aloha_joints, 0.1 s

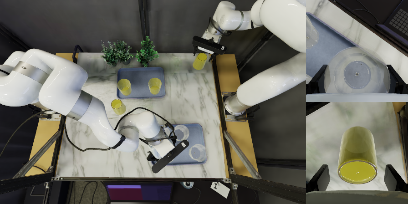R joints -64 -3 -35 19 51 -144, 282 -350 85, -28 14 -95, -41 -91 -1, 88. L joints -21 41 -91 -36 26 60, -280 -123 88, -41 -33 -85, -62 78 0, 81. Camera -282 -56 872, 33 0 -94, 1 -100 0
[-0.360, 0.707, -1.582, -0.630, 0.446, 1.056, 0.92, -1.120, -0.059, -0.615, 0.335, 0.897, -2.511, 0.99]

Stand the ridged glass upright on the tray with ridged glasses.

[-0.361, 0.724, -1.586, -0.644, 0.437, 1.069, 0.52, -1.113, -0.030, -0.604, 0.348, 0.859, -2.524, 0.93]
